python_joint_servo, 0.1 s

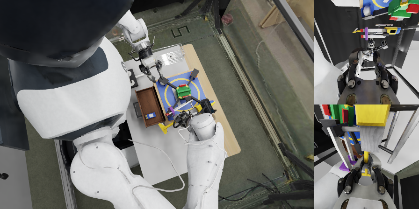R joints 3 -31 -21 -113 29 27 47, 312 -143 237, -7 41 -91, 22 -88 -41, 12. L joints 50 -20 -13 -121 -126 21 -11, 256 57 306, 14 -93 -34, 99 14 3, 28. Camera 145 -257 1072, 8 25 -96, 95 -32 0
right.servo_j([0.058, -0.541, -0.363, -1.972, 0.507, 0.475, 0.826])
right.gripper.move(0.012)
left.servo_j([0.869, -0.352, -0.230, -2.112, -2.202, 0.364, -0.185])
left.gripper.move(0.028)

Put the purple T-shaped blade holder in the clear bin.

right.servo_j([0.035, -0.583, -0.316, -2.007, 0.587, 0.544, 0.769])
right.gripper.move(0.000)
